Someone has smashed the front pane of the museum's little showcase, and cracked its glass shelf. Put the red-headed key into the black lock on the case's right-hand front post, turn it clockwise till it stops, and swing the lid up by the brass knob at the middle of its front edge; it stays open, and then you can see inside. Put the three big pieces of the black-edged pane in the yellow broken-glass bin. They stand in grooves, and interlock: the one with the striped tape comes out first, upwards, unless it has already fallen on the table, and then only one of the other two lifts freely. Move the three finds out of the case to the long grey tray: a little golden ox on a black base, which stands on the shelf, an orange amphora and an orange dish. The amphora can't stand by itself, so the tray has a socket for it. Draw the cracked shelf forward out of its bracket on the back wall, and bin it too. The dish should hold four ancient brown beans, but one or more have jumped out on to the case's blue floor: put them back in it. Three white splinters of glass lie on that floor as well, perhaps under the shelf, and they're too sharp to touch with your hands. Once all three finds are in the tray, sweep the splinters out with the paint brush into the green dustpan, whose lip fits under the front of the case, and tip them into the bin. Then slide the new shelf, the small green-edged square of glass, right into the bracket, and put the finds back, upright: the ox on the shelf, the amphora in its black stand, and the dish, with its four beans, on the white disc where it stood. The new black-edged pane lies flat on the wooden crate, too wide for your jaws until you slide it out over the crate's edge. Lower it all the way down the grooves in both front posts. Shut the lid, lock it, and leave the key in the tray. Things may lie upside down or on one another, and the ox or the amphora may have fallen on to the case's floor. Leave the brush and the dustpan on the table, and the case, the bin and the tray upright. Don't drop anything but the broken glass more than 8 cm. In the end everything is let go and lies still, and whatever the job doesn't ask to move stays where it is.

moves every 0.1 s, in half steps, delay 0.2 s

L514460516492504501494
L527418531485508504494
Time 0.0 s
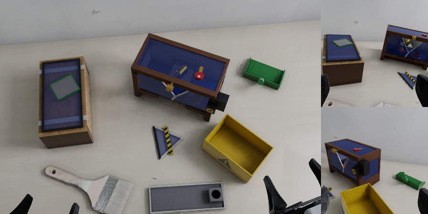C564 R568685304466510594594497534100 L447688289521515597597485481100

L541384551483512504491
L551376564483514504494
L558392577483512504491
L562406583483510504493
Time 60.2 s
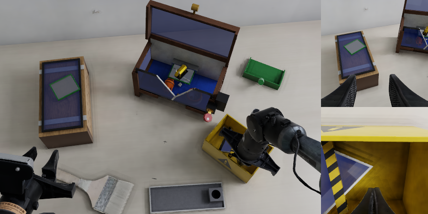C564 R554732323498600496577499437000 L446670309511546588599502486038

R500522502
R500522502
R500522502
R500520500
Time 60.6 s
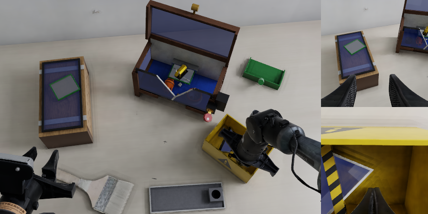C564 R554733323497600496577500437000 L446670309511546588599502486038

R500516500
R500512500
R500510500
R500510500
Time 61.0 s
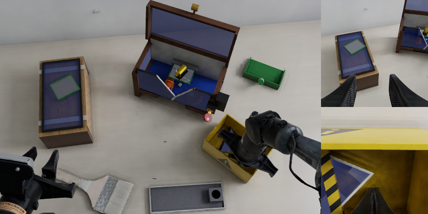C564 R554735323497600496577500436000 L446670309511546588599502486038

R500510500
R500506500
hold
hold
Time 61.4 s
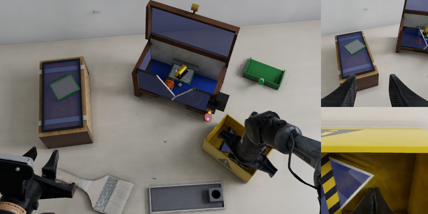C564 R554736323497600496577499436000 L446670309511546588599502486038

hold
R505500509
R510500515
R512500521
R513500526
R510500517
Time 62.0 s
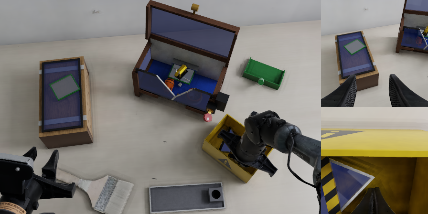C564 R554736324497600496578499437000 L446670309511546588599502486038

R510500515
R512500517
R514500520
R516500522
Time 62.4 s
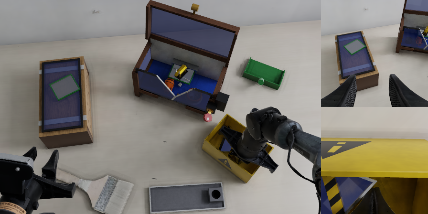C564 R555736326497600496578500437000 L446670309511546588599502486038

R517500526
R515500526
R514500522
R510500517
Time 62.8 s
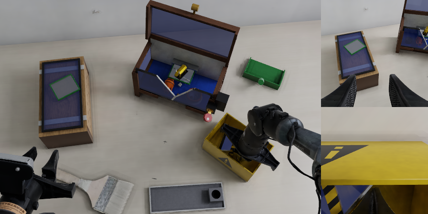C564 R556736328497600494578499437000 L446670309511546588599502486038

R508500515
R508500515
R508500515
R507500513
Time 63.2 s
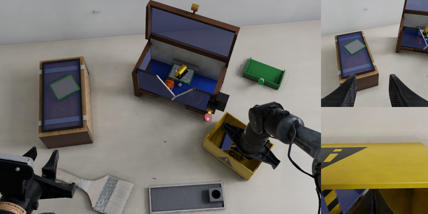C564 R556736328497600494577499437000 L446670309511546588599502486038

R505500511
R505500509
R505500509
R505500509
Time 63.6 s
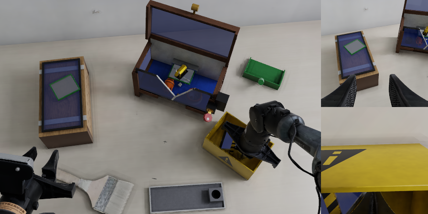C564 R557736329497600494577499437000 L446670309511546588599502486038

R503500506
R503500506
R502500504
R502500504
R501484490502500498506
R499468476502500498506
R497432475502500498514
R497402475500500500513
R490386481498496500517
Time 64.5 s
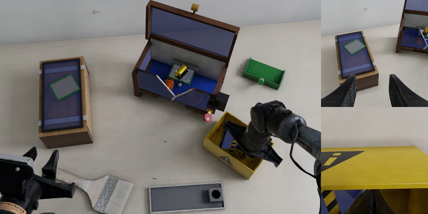C564 R558734329498600497578500437004 L446670309511546588599502486038

R485378486500492500511
R472396497506480503506
R461414506512470503500
R452428515516462504500
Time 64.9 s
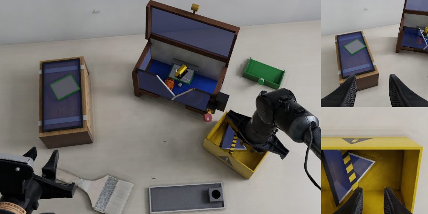C564 R556718330497600500579503439024 L446670309511546588599502486038

R448432519518458504500
R446432520520456504500
R446434520520454504500
R446438520521454506500
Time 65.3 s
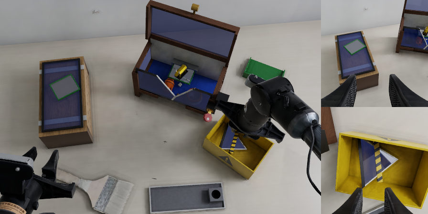C564 R549707336494599510589510456025 L446670309511546588599502486038

R446442520521454506500
R446446520520456504500
R439448524521456506500
R437454525521456508500
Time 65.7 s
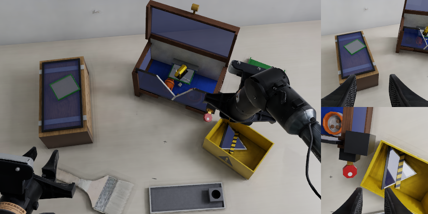C564 R541698342488597520597516481025 L446670309511546588599502486038

R435462525521454508500
R435466525521454508500
R435468525523454509500
R435472527523454509500
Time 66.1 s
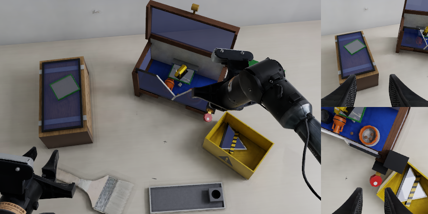C564 R533692348480594529598519507025 L446670309511546588599502486038

R435476527523454509500
R435482527523456509500
R435486527523456511500
R435488527523456511500
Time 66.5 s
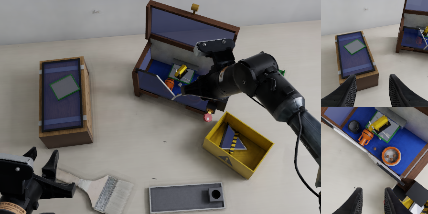C564 R525689354469589534592519533025 L446670309511546588599502486038

R435490527523454511500
R435494527525456509500
R437498529525456509500
R437502529525456511500
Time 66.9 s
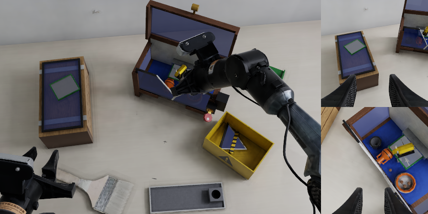C564 R515690360457583535580517557025 L446670309511546588599502486038

R438502530523456511500
R441504528523458511500
R445502524521462510500
R458496514515472508500
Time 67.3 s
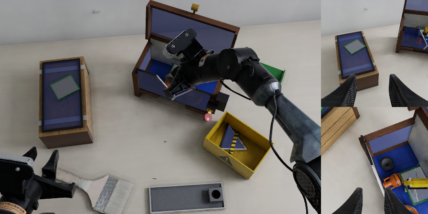C564 R507694366446577534563510577025 L446670309511546588599502486038

R463494510513478507500
R467490509511480507500
R467490507511480509500
R474490501507484507500
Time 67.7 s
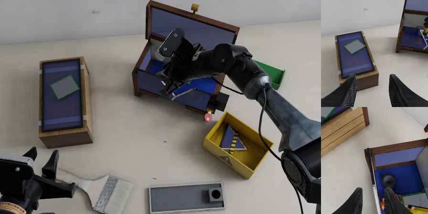C564 R501697370439573531550504587025 L446670309511546588599502486038

R476490497505486507500
R476488497503488506500
R476488497503488506500
R476490495503486506500
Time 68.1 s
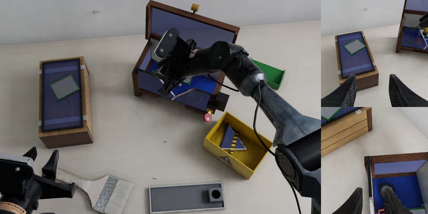C564 R499698373436571530543500590025 L446670309511546588599502486038

R479490492501486506500
R481488488499490506500
R486486484497492506500
R488484483497494506500
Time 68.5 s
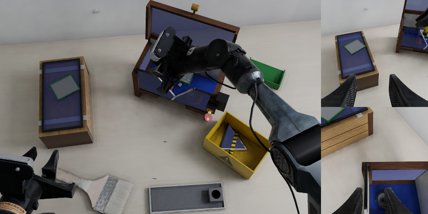C564 R497699375434569530538497592025 L446670309511546588599502486038

R488484483497496506500
R488484483495496506500
R490484483496496504500
R492486483496496504500
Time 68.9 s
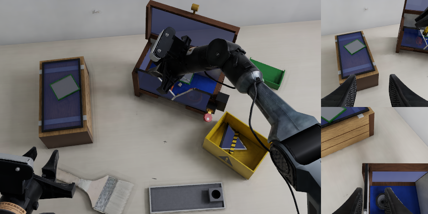C564 R496699375433568529537497593025 L446670309511546588599502486038

R493486489
R493486493
R496488496
R498490498
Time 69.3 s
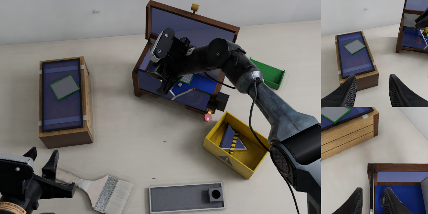C564 R496699373432568527536499593025 L446670309511546588599502486038

R500496500
hold
hold
hold
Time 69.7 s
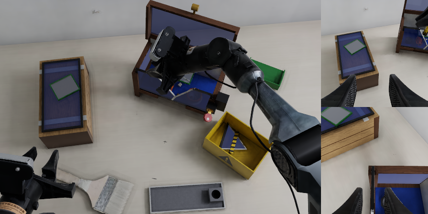C564 R495697373432568527536499593025 L446670309511546588599502486038

R490516501
R484528502
R481536504
R483542508
R487536509
R491534509
R493530509
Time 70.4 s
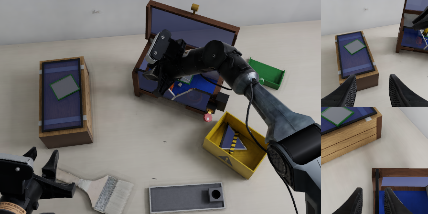C564 R493700373431568526536500593025 L446670309511546588599502486038

R493530509
R493532509
R493532509
R493528507
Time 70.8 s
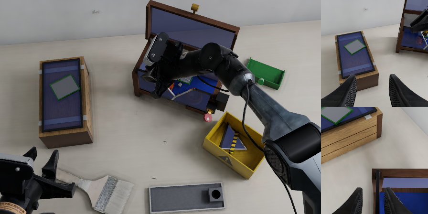C564 R492703373431568526536501593025 L446670309511546588599502486038

R497522508
R499518508
R499516506
R499516506
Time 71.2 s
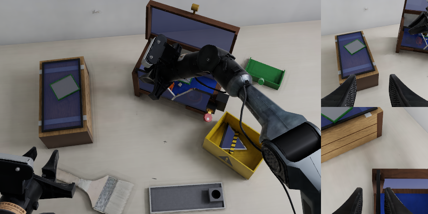C564 R491705373431568526536501593025 L446670309511546588599502486038

R501516508
R500514504
R502510502
R500504500
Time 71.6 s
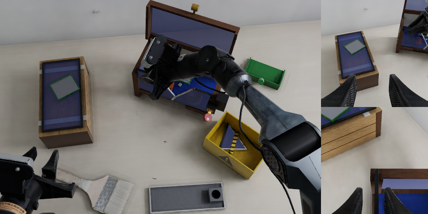C564 R491706374431568527536500593025 L446670309511546588599502486038

hold
R500502500500500500475
R500502500500500500475
R500502500500500500489
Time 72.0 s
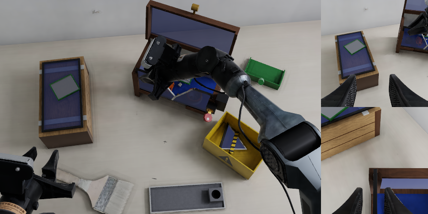C564 R491707374431568527536499593018 L446670309511546588599502486038

R498502496
R498502496
R498502496
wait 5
R500472496
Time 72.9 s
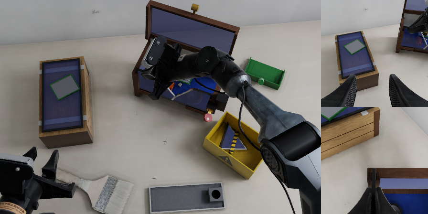C564 R491707375431567528536499593004 L446670309511546588599502486038

R500444496
R500418496
R500396498
R503380492
R507368487506500505497
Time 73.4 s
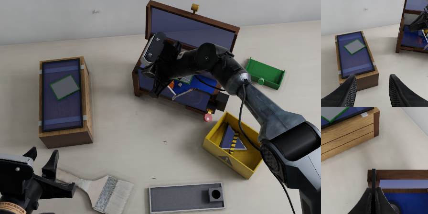C564 R491703375433569527536499593004 L446670309511546588599502486038

R517358472510500505497
R527358459512500505497
R539360440514502503497
R548366429516504504497
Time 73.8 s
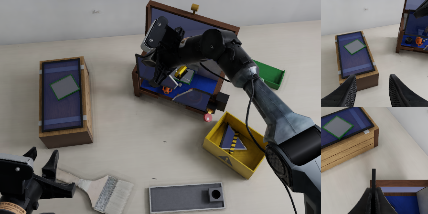C564 R492687373432568528537498593004 L446670309511546588599502486038

R562376428520506502497
R568382427522508500497
R569400439524510501497
R566416449524510501497
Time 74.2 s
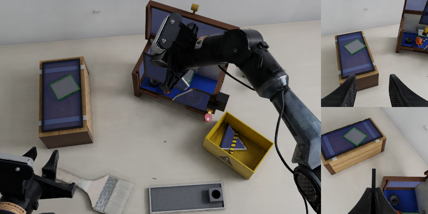C564 R499668359432566531536493593004 L446670309511546588599502486038

R565428457524512501497
R549446477520510502497
R553452475522510502497
R560456470524512501497
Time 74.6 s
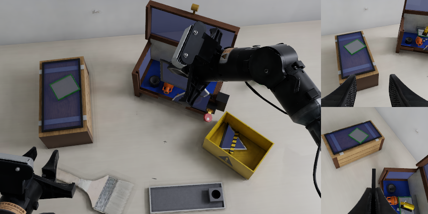C564 R508658348433564539538485591004 L446670309511546588599502486038

R571454461526512499497
R557456476524510499497
R560470480524512499497
R569486479526514497497
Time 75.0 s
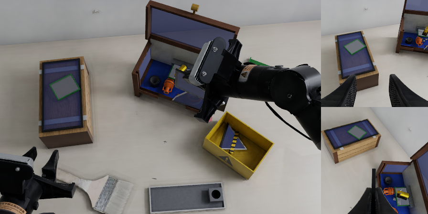C564 R516655340435561545541479589004 L446670309511546588599502486038

R581496474531514495497
R562488487526512497497
R557500492526512497497
R559516496527514495497
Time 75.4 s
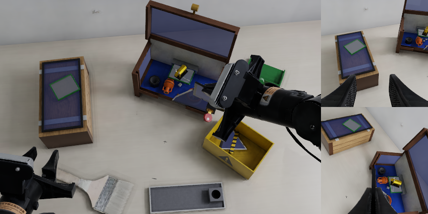C564 R525656334439559553544470585004 L446670309511546588599502486038

R567530493527514493497
R552516500525512495497
R548518505525512495497
R545528509525512495497
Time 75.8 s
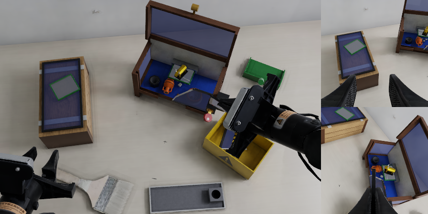C564 R533664330443556560547462580004 L446670309511546588599502486038

R549542509525514493497
R537526510521512494497
R531526513519512494497
R528532517521512494497
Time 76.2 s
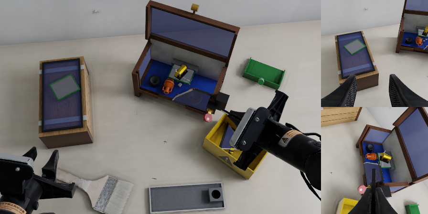C564 R539674329448555566548455575004 L446670309511546588599502486038

R530548517521512490497
R523532514519508492497
R516532518519508492497
R512540521519510488497
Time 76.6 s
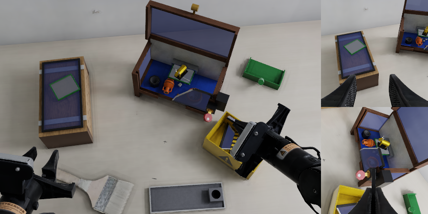C564 R544685328455554571550449570004 L446670309511546588599502486038

R510556523518512486497
R499560526514512483497
R491558531512514481497
R491538531512512485497
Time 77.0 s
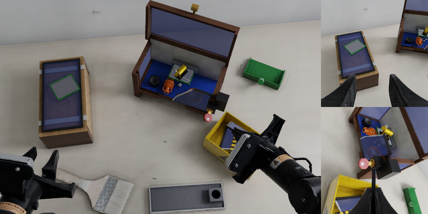C564 R544696329460553575548443567004 L446670309511546588599502486038

R493532527511510491497
R495528524511506495497
R496526520508504499497
R494518517510502501497
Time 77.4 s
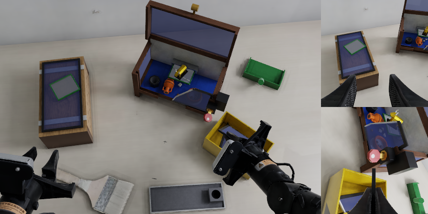C564 R543707331468555577546438564004 L446670309511546588599502486038

R494510515510500501497
R494504515510500503497
R494502515508500503497
R494498515508500503497
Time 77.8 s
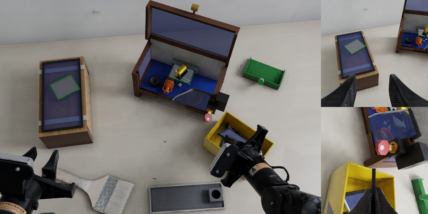C564 R543713331470555578545437563004 L446670309511546588599502486038

R495498513508500503497
R497500514508500503497
R497500514508500503497
R495496513508500503497
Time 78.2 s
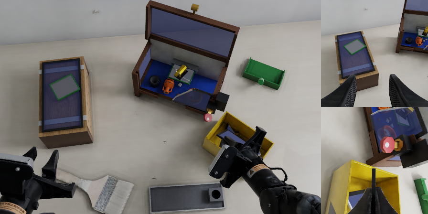C564 R543715332470555578546437563004 L446670309511546588599502486038

R495494512506500503497
R497492510
R495492508
R497492508
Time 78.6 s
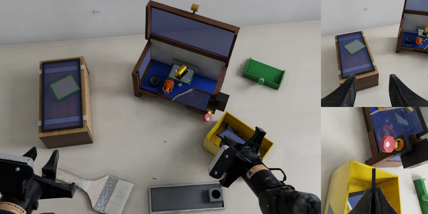C564 R543716332470554579546436561004 L446670309511546588599502486038

R495492508
R497492508
R497494506
R497494506
R497494506
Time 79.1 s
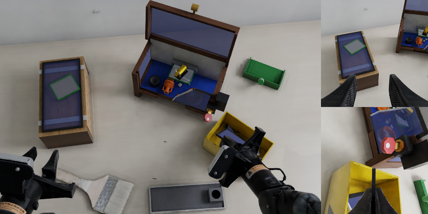C564 R542716332469553579546436561004 L446670309511546588599502486038

R498494504
R498494504
R498494504
R500496504
hold
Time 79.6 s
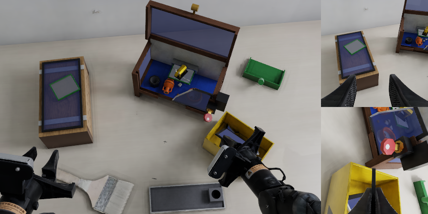C564 R542716333469553579546435561004 L446670309511546588599502486038

hold
R500500500500500500523
R500500500500500500523
R500500500500500500515
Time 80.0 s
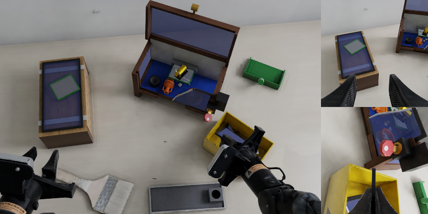C564 R542715333469552579546435561007 L446670309511546588599502486038

hold
hold
hold
hold
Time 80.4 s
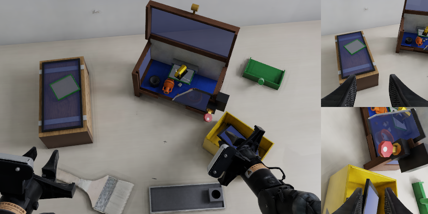C564 R542715333469552580546435560025 L446670309511546588599502486038

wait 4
R494476481
R488450464
R472442465487496507500
R461450472476492514500
